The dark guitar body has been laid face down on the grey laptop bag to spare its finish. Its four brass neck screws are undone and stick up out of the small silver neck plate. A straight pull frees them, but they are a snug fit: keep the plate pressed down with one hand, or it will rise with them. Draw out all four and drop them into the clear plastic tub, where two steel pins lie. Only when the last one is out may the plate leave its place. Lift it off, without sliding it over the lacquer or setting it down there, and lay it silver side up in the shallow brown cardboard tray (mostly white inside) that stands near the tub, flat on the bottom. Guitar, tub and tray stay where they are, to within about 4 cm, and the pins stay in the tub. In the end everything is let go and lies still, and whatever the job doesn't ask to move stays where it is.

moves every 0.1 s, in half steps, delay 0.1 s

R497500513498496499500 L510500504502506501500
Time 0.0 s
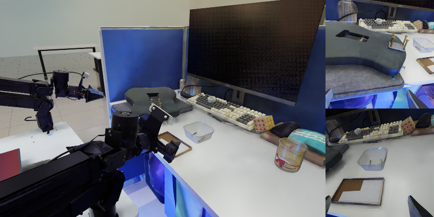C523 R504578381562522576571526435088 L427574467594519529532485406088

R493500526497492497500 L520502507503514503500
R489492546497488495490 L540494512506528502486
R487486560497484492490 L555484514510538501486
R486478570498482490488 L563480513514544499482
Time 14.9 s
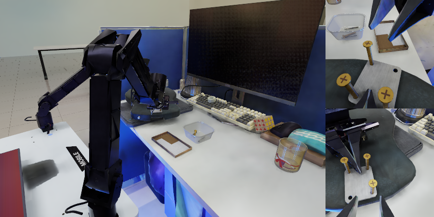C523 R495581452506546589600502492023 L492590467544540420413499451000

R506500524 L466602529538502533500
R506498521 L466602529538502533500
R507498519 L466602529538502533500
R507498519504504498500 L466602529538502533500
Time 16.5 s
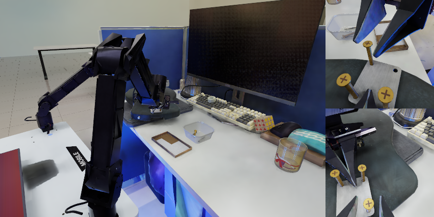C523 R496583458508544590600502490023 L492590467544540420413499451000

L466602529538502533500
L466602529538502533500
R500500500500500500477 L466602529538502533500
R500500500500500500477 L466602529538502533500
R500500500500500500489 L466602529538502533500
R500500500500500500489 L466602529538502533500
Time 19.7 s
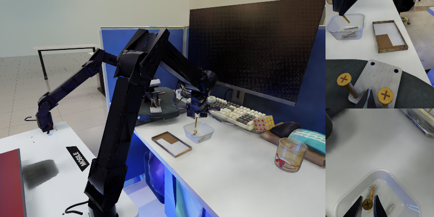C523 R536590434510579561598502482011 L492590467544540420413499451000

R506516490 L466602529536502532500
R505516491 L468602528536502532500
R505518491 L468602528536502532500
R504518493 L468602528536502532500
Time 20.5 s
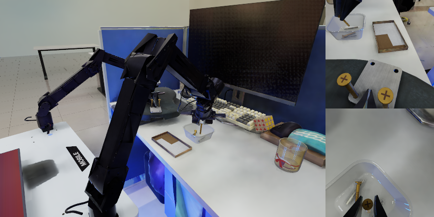C523 R541596431510580560598501482011 L492590467544540420413499451000

R497510495 L468602528536502532500
R494506498 L468602528536502532500
R493502499 L468602528536502532500
R494502498 L468602528536502532500
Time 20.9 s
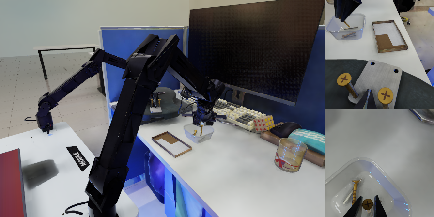C523 R541597431510580560598501482011 L492590467544540420413499451000

R493502499 L468602528536502532500
R493502499 L468602528536502532500
R494502498 L468602528536502532500
R495504496 L468602528536502532500
R497504497 L468602528536502532500
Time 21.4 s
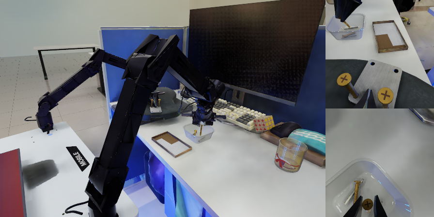C523 R541597431509579560598502483011 L492590467544540420413499451000

L468602528536502532500
L466602529536502532500
L466602529536502532500
R500498500500500500514 L469596526536502532500
R500498500500500500511 L470592525535502530500
R488492505503498500508 L472586523533502529500
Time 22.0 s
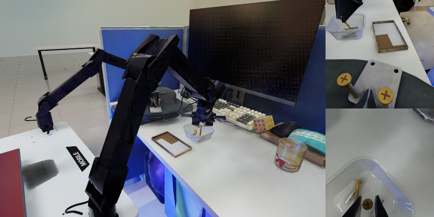C523 R540598430508580560598503483017 L492590467544540420413499451000

R477488511506498500500 L473582524534502528500
R457478521511496499500 L475578523533502526500
R442466532518496497500 L476574521531502525500
R434462538521496497500 L477570523530502524500
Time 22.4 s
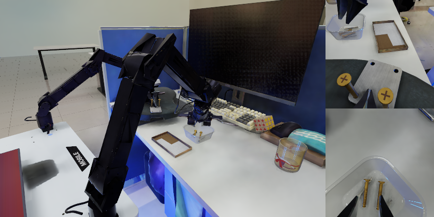C523 R535597431507578562599503485021 L492590467544541420413499451000

R437462538520496496500 L479564521530502524500
R441462536518498497500 L480564520527500524500
R441464533518498497500 L480566520526500522500
R441464533520498496500 L480566520524500521500
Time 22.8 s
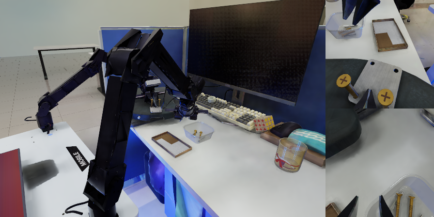C523 R520591439504570571599504490021 L492590467543543421413499452000

R444464533520498496500 L480564520525500520500
R444462533520500496500 L480564520525502520500
R444462533520500496500 L480564520524502521500
R443464535520500496500 L478564518524500521500
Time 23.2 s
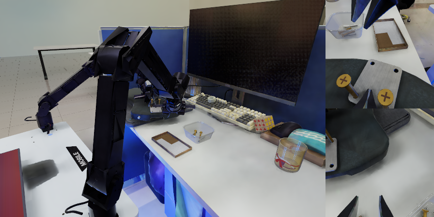C523 R509586444502563578600504494021 L492590467543543421413499452000

R444464533520500496500 L478564518524500521500
R444462533521500497500 L480564520524500521500
R444460533521500497500 L480564520524502521500
R446464540520500499500 L478566518524502521500
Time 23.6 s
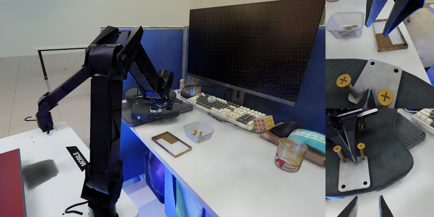C523 R496582450500555584600503498021 L492590467543543421413499452000

R448468544518500497500 L480566517524500521500
R474480530513502498500 L480564517524500521500
R488492535510504498500 L480564520524500521500
R491496543508504499500 L480564520524500521500
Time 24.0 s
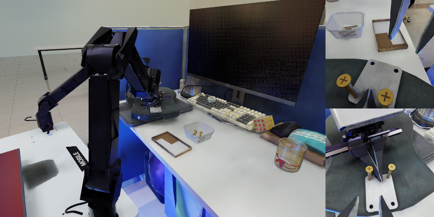C523 R486579456498548588600502502021 L492590467543543421413499451000

R493498544508504499500 L480564520524502521500
R492494530507504498500 L480564520526502522500
R502496525505504497500 L478566518525500520500
R506496527504504498500 L480566520525500520500
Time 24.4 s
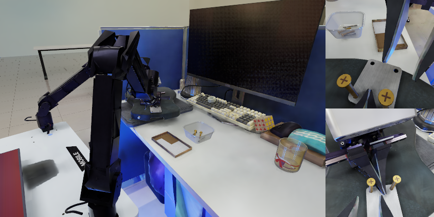C523 R485580462498546589600502501021 L492590467543543421413498452000

R506498524504504498500 L480564520525500520500
R504498520504504498500 L480564520524502521500
R504498520504504498500 L480564520524502521500
R506496521506504500500 L478566518524500521500
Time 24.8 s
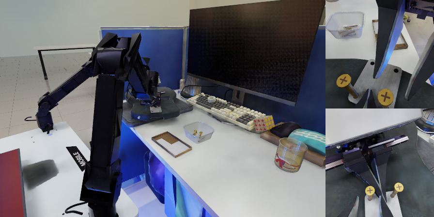C523 R485582465498546589600502501021 L492590467543543421413499452000

R504496520506504500500 L478564518524500521500
R505494518 L480564520524500521500
R505492512 L480564520526502522500
R505490507 L478566518526502522500
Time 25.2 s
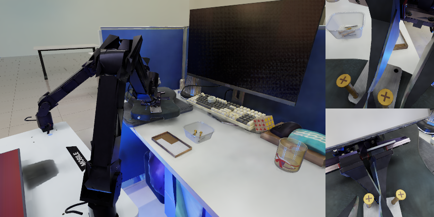C523 R485583468498545589600502501021 L492590467543543421413499452000

R503490505 L478566518524500521500
R505490507 L480564520525500520500
R505490507 L480564520525500520500
R506492505 L480564520524500521500
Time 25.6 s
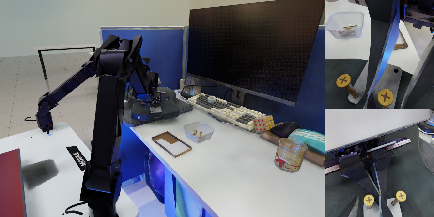C523 R485583468499545589600502501021 L492590467543543421413499452000

R503494503 L480566520524500521500
R502496501 L478566518524502521500
L480564520524502521500
L478564518524500521500
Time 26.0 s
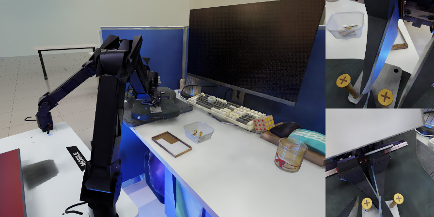C523 R486582469500544590600501500021 L492590467543543421413499452000

L478564518524500521500
L480564520524500521500
L480564520524500521500
L478564518524502521500
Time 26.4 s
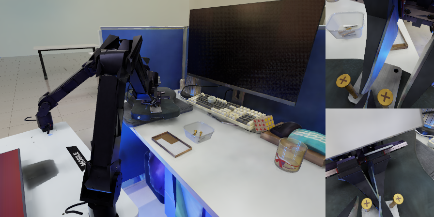C523 R486582469500544590600501499021 L492590467544543421413499452000

R498500499 L478566518526502522500
R496500499 L478568518526500522500
R497500500500500500478 L480568520526500522500
R498500499500500500478 L479568521524500521500
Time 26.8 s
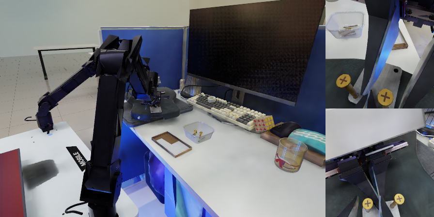C523 R485582469500544590600501499016 L492590467543543421413499452000

R501500498500500500489 L479568521526500522500
R501500498499500502490 L478568518526502522500
R501500498499500502490 L478568518524502521500
R498494499 L479568521524500521500
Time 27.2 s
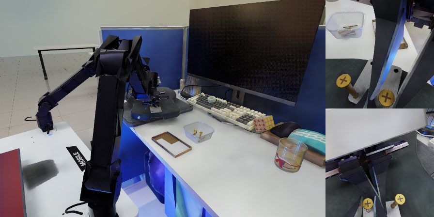C523 R485582469500544590600501499011 L492590467543543421413499452000

R498488499 L480568520524500521500
R501482498 L478568518526502522500
R500474500 L478568518527502521500
R499470502 L479568521527500521500
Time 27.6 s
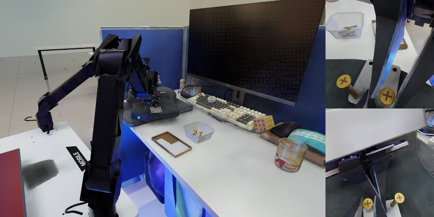C523 R485581468500545589600502499011 L492590467543543421412499452000

R500472503 L479568521526500522500
R506484478 L479568521526502522500
R511490457498500499490 L479568521526502522500
R528496447493500499490 L478568518524502521500
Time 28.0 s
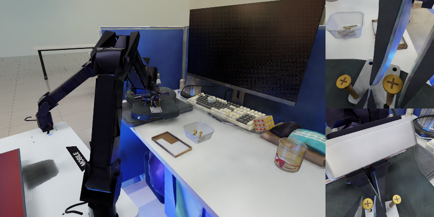C523 R485577466500544590600502499011 L492590467543543421412498452000

R546502447487504499490 L478568518525500520500
R556512451483504501490 L480568520525500520500
R557520457479504503490 L479568521527500521500
R560522459479504503490 L479568521526502522500
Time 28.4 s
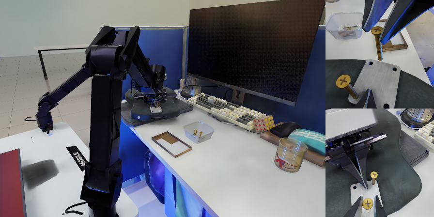C523 R494577457503551586600502495011 L492590467544542421412499452000

R561518461479502503490 L480568520526502522500
R560516462479502503490 L478568518526500522500
R558516461477502501490 L480568520527500521500
R557522460477502501490 L479568521527500521500
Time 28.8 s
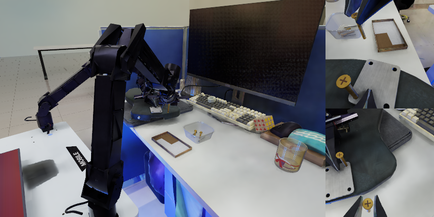C523 R507579450506561579599503490011 L492590467543542421412499452000

R558526458476502503490 L479568521526502522500
R560526459478502504490 L479568521526502522500
R558524461478502504490 L480568520526500522500
R556530461480502504490 L480568520527500521500
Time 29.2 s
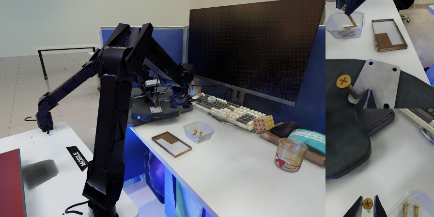C523 R520583442508571569599502486011 L492590467543543420412498452000

R551536460480502504490 L479568521527502521500
R528526474489500504490 L479568521527502521500
R520526480492498503490 L479568521527500521500
R523530483495498503490 L479568521527500521500
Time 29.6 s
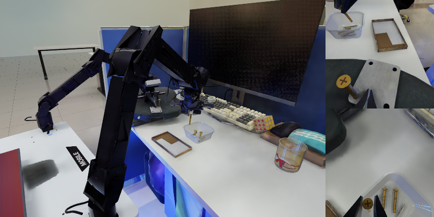C523 R530587436510578562598502482011 L492590467543543421412499452000

R522534482495498503490 L480568520526500522500
R516522485 L480568520526502522500
R509520489 L479568521526502522500
R505522494 L479568521525500520500
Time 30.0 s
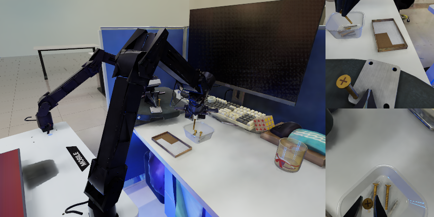C523 R534591433510579560598502481011 L492590467543543421412498452000

R507522492 L479568521525500520500
R507518495 L480568520527502521500
R505516497 L478568518526502522500
R504518495 L479568521526500522500
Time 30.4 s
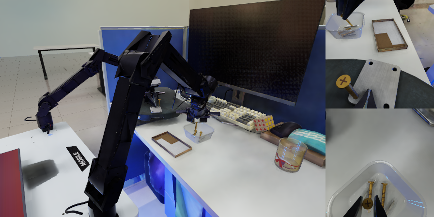C523 R535595432510579560598502481011 L492590467543543421412499452000

R502518494 L479568521526500522500
R502516494 L480568520527502521500
R500510497 L480568520527502521500
R497506500 L479568521526500522500
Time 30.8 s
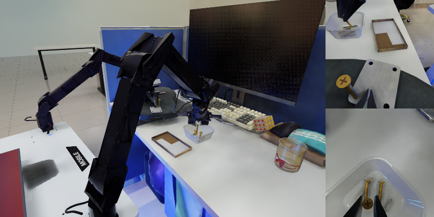C523 R537597431510579560598502481011 L492590467543543421412499452000

R496504502 L479568521524500521500
R496504502 L480568520525502520500
R496504502 L480568520525502520500
R496504502 L478568518526500522500
L480568520526500522500
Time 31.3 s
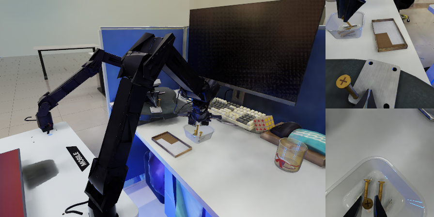C523 R537597431509579560598502482011 L492590467543543421412499452000

L479568521526500522500
L479568521527502521500
L479568521527502521500
R498500499497500500514 L479568521526502522500
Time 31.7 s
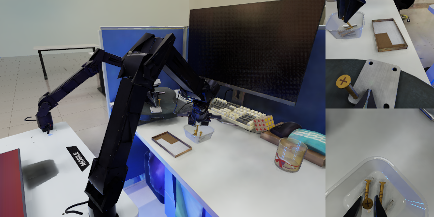C523 R536597431508579560598503483011 L492590467543543421412499452000

R498500499497500500512 L479568521524500521500
R490494505502496501508 L478568518525500520500
R479490511506494500500 L480568520525502520500
R462480525513488501500 L480568520526502522500
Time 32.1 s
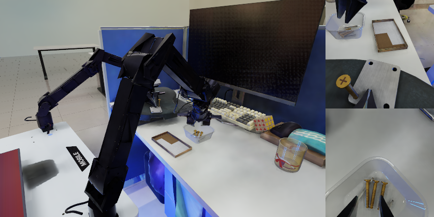C523 R536597431508579560599503483022 L492590467543542420412499452000

R451468534518484500500 L479568521526500522500
R442460542521482500500 L479568521527500521500
R443460540521484500500 L480568520527502521500
R444460539521484500500 L480568520526502522500
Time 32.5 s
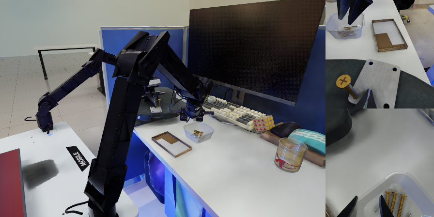C523 R527593437501573568600505493022 L492590467543542420412499452000

R444460539523484501500 L479568521526500522500
R444460539523482501500 L479568521527500521500
R443460540521482500500 L480568520527502521500
R443460540521484500500 L480568520527502521500
